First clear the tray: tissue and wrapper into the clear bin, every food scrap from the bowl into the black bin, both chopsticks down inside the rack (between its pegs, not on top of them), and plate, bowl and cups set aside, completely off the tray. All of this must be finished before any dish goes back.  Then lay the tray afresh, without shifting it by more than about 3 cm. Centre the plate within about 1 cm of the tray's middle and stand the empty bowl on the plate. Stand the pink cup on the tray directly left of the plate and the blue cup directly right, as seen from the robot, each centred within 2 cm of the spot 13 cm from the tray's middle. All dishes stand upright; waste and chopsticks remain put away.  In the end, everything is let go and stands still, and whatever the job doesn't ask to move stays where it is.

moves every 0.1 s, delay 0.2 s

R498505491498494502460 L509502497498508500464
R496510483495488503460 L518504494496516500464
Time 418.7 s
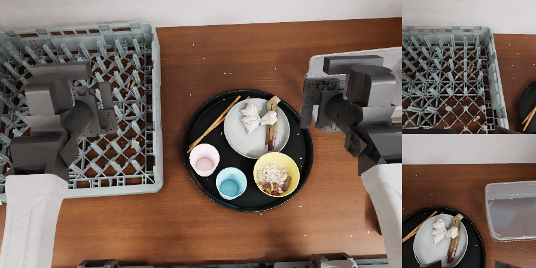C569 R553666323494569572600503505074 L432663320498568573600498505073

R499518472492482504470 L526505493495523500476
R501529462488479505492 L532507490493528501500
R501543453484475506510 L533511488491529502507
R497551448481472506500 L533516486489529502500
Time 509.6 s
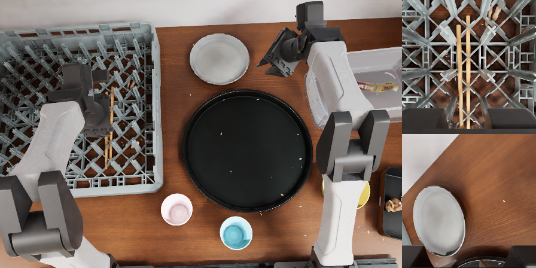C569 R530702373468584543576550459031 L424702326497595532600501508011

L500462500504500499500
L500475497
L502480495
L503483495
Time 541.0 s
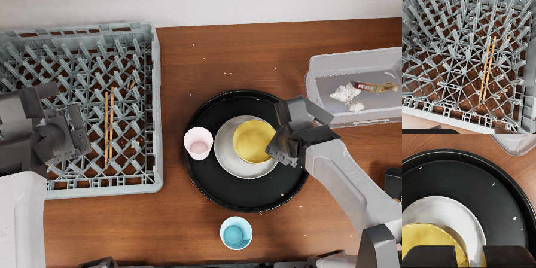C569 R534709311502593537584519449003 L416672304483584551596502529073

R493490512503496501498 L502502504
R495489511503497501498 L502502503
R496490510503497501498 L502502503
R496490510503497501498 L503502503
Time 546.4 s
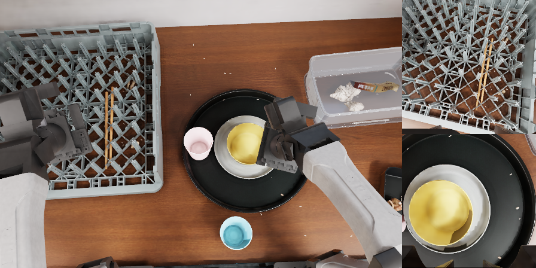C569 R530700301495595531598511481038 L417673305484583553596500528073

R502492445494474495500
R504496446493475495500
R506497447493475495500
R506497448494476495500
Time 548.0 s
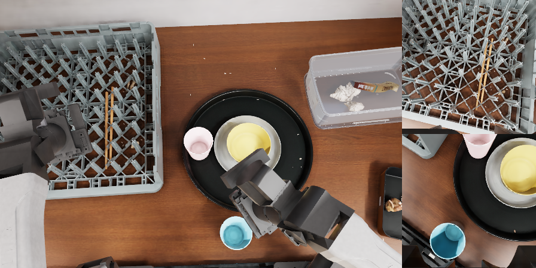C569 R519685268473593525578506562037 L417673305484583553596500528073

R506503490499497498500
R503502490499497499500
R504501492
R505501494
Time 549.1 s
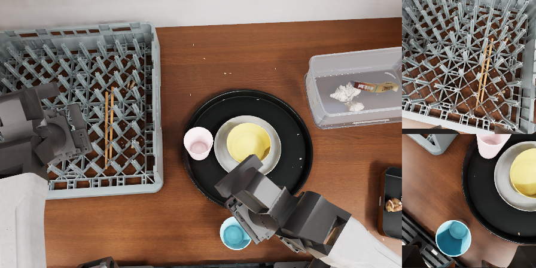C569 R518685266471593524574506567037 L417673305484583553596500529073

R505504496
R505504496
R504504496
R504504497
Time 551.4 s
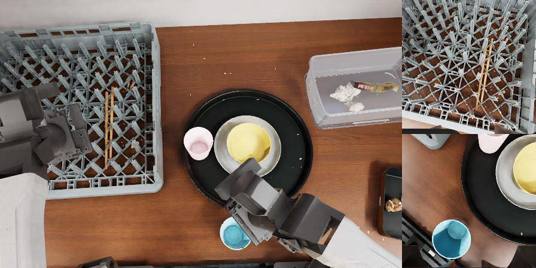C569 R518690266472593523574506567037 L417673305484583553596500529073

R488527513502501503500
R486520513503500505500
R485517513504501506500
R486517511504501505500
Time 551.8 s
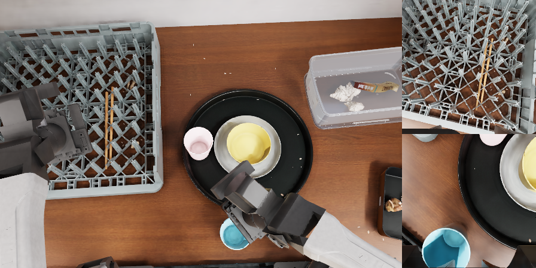C569 R517700266474594522575506566037 L417673305484583553596500529073

R487517510503501504500
R488517509503501504500
R490518509503502503500
R493518506502502502500
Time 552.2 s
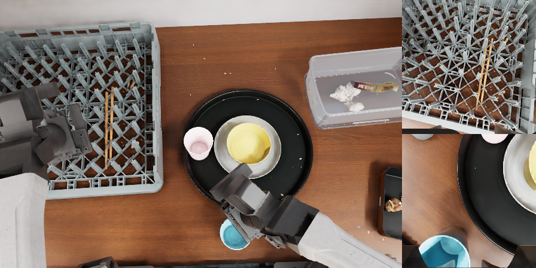C569 R516705267473594522575506566037 L417673305484583553596500529073

R495517504502502501500
R494511505502502502464
R493506507503502502464
R491503509503502503477
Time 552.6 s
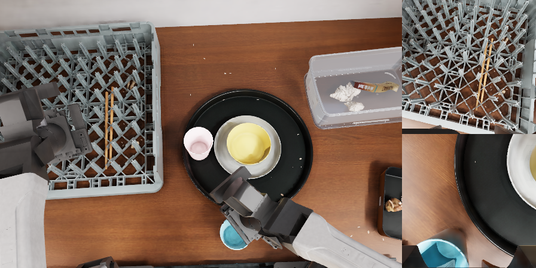C569 R517711266474594521575506566030 L417673305484583553596500529073

R491502509503502503500
R492502508503502503500
R492502508503502502500
R493502508503502502496
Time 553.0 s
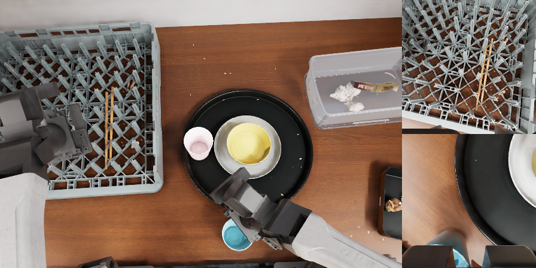C569 R517711266474594521575506566005 L417673305484583553596500529073

R493502508503502502496
R493502507502502502496
R493502507502502502496
R493502507502502502496
R493502508503502502496
R502488501501502499496
R510474494498501496496
R510459496498500497496
R507447501500499500496
R517451510502503503496
R532460515502507503496
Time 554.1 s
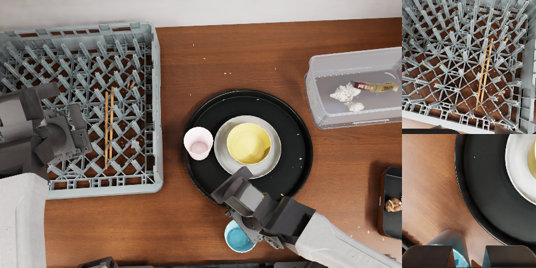C569 R518705265476595520575505566005 L417673305484583553596500529073

R544473518501513501496
R544480517501513501496
R535484515501511501496
R533485518501513502496
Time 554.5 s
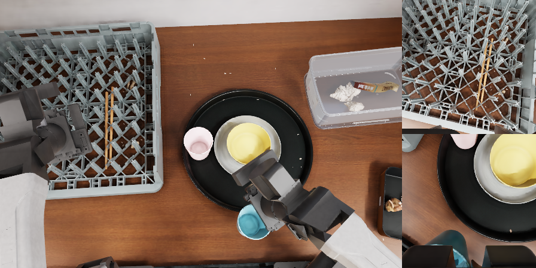C569 R529694272477593527584506553005 L417673305484583553596500529073

R532485521501516502496
R523487517502512502496
R521489521502511501496
R522492525501512501496
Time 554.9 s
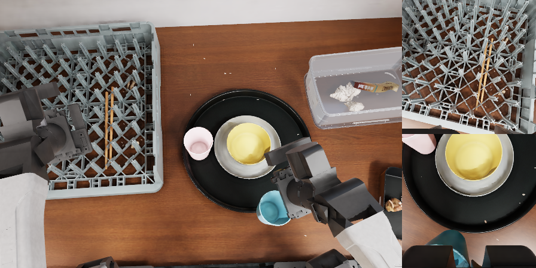C569 R539693277482593531593506537005 L417673305484583553596500529073

R522492528501513501496
R523493535502514501496
R520493541503514501496
R519493545505514501496
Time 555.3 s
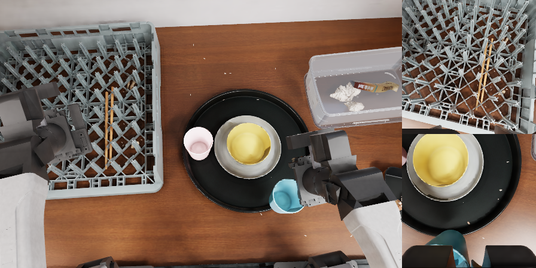C569 R547693282488595530597506522005 L417673305484583553596500529073

R518494551507515501496
R518494554508517500496
R519494555508518500496
R520496557508520499496
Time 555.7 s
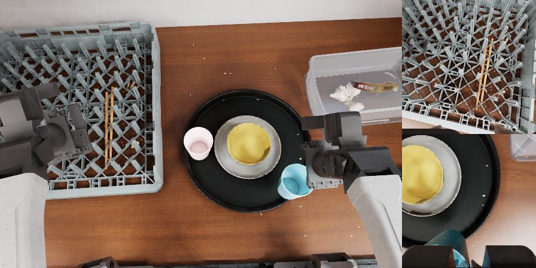C569 R552694291492596528600506507005 L417673305484583553596500529073

R520497555508520498496
R519497552507520498496
R517496544507517497496
R516497539507515497496
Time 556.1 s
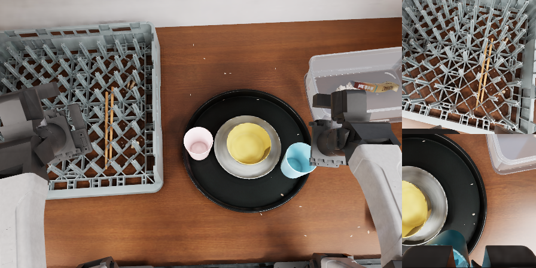C569 R556696303496596529599507491005 L417673305484583553596500529073

R515498534507513496496
R515499531506512496496
R514498529506511497496
R514496528506510497496
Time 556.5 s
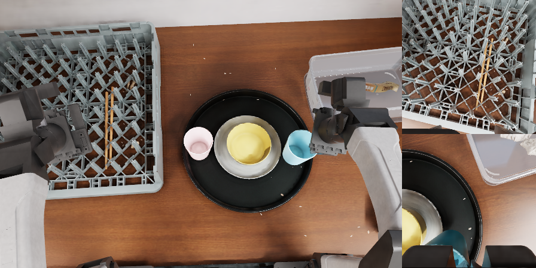C569 R558698310500596529598506479005 L417673305484583553596500529073

R513496527507509497496
R513496526506509496496
R512496523506507497496
R509496521504505497496
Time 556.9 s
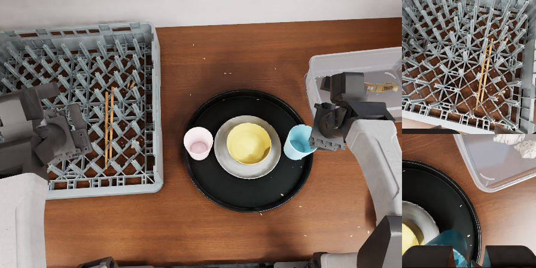C569 R559699313502596529596505474005 L417673305484583553596500529073

R507496519503504498496
R507496518503503498496
R507496515503503498496
R507495512503503498496
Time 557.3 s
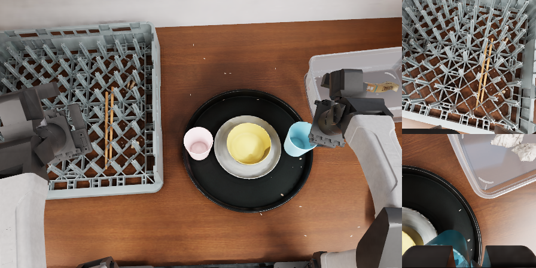C569 R559699316503596529596505472005 L417673305484583553596500529073

R507495512504503498496
R507495512504503498496
R507495512504503498496
R507495512504503498496
R507495512504503498496
R507495512504503498496
R506496510503502498496
R504498507
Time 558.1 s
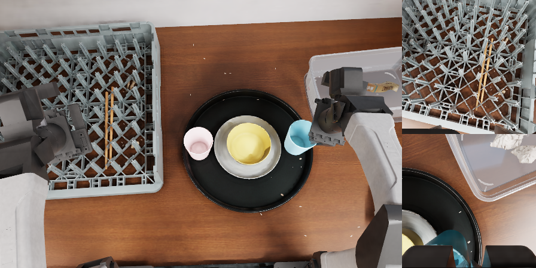C569 R559699317504595530596505471005 L417673305484583553596500529073

R503500504
R502501503
R502500502
R502500502
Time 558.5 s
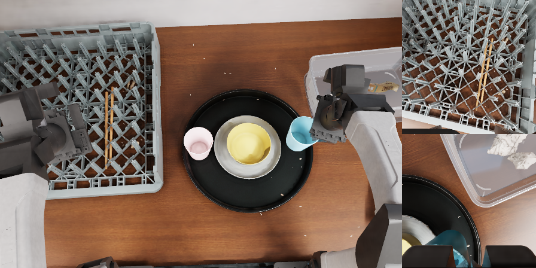C569 R560698318505595531595504470005 L417673305484583553596500529073

R502500502
R502500502
R502500503
R502500502
R502500502
R502500502
R502500502
R502500502
R501500502
R501500502
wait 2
R500511502499500500496
R501521502498500500496
R501527501
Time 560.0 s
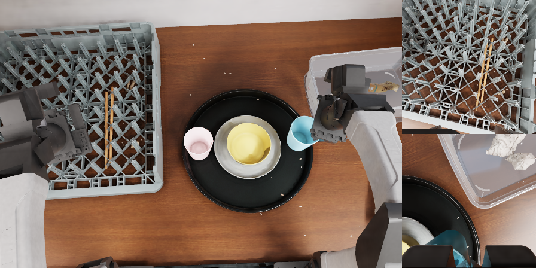C569 R561698319506595531595504470005 L417673305484583553596500529073

R501529498496500500496
R500528494496500500496
R500527493496500500496
R499525489496500500496
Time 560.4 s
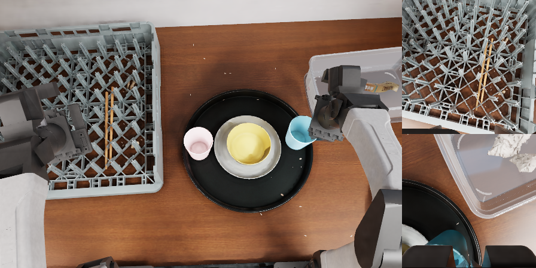C569 R561704321506595531595504470005 L417673305484583553596500529073

R499524485495500500496
R499518486495500500516
R499514488496500500516
R499510490497500500515
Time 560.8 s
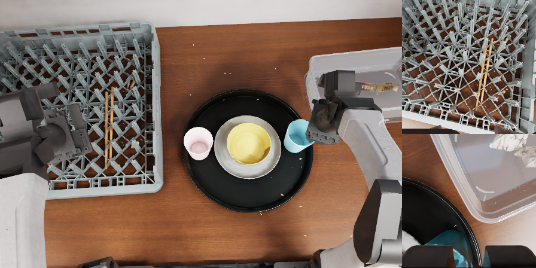C569 R561710320506596529595503469006 L417673305484583553596500529073

R499509490497500500500
R499510488496500501500
R499510487496500501500
R499510487495500501500
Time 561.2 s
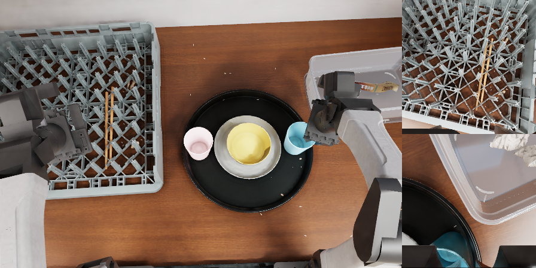C569 R561710321506595530595503469020 L417673305484583553596500529073

R498510487495500501500
R498510487495499501500
R498491482494498500500
R498473476493497500500
R498461476495492499500
R497452480499488497500
R493450471503483497500
R489453461504479497500
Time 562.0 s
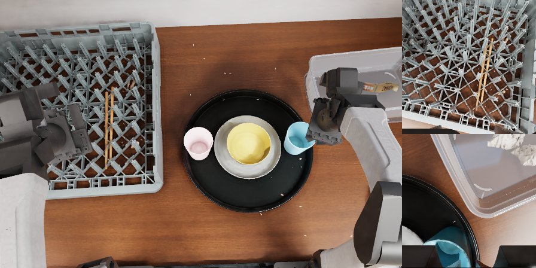C569 R561704320506596528596502471020 L417673305484583553596500529073

R487450460507479498540
R484450464510479500540
R487459470508483500540
R490466475507486500519
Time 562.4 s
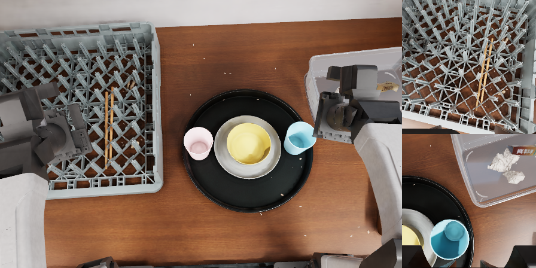C569 R562686316507590543599501483044 L417673305484583553596500529073

R494478483504490500506
R497484489503494500500
R496490490501495500500
R494495489499495501500
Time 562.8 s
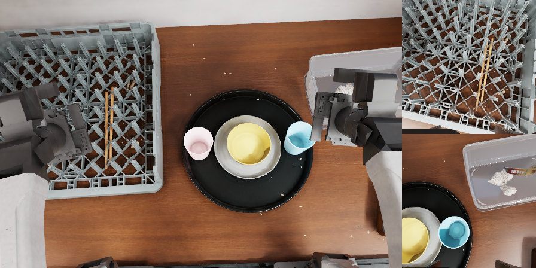C569 R562676314505584554600500491075 L417673305484583553596500529073

R494496488499495501500
R494496488499495501500
R494496488499495501500
R494496488499495501500
R494496488499496501500
R494497489498496501500
R494500491498497501500
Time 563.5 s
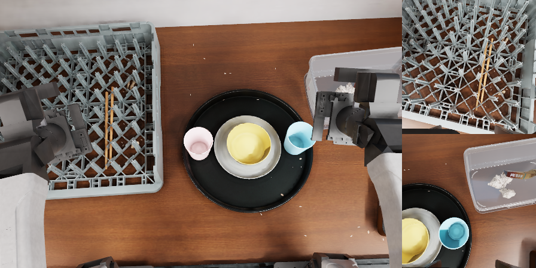C569 R562674313505583555600499492075 L417673305484583553596500529073

R495502493497497501500
R495502494497498502500
R495502494498498502500
R495502494498498502500
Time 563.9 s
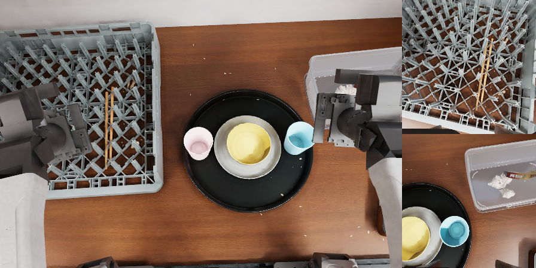C569 R562673312505583556600499493075 L417673305484583553596500529073

R495502495498498501500
R495502495498498501500
R495502495498498501500
R496502495498498501500
R496502495498498501500
R496502495498498501500
R496502495498498501500
R496502495498498501500
R496502495
R496501495
R497501495
R497501495
R497501496
R497501496
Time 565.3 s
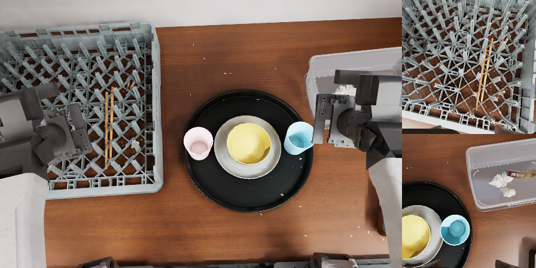C569 R561673312504584555600499494075 L417673305484583553596500529073

R497501496
R497501496
R497501496
R497501496
R497501496
R497501496
R498501497
R499500498
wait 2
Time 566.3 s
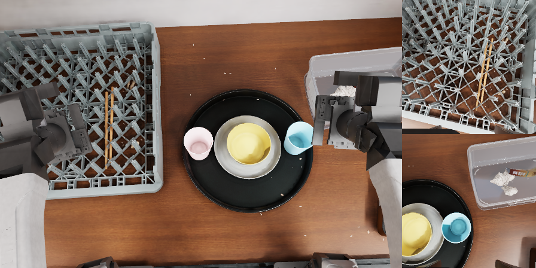C569 R561674311503584554600500495075 L417673305484583553596500529073

done
